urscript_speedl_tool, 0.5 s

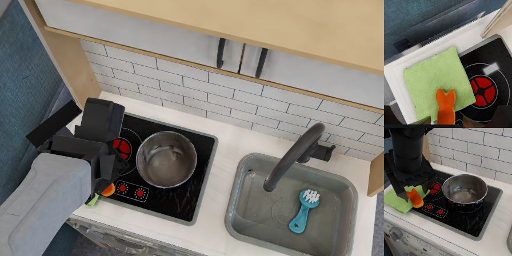R -171 721 225, -32 89 33, 70 -1 71, 49. Camera 823, 0 91 42, 100 0 0

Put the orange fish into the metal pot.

speedl(in_tool([0.000, 0.001, 0.000, 0.00, 0.00, 0.00]), a=5)
rq_move(84)
